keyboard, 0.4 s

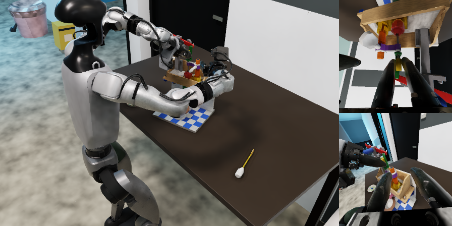R 145 512 985, -17 12 98, 98 4 17, 40. L 67 514 1054, 58 64 51, -71 9 70, 11. Camera 783, 0 60 80, 100 0 0

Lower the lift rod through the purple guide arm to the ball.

R> x1 L> d2 r3 q8 x11
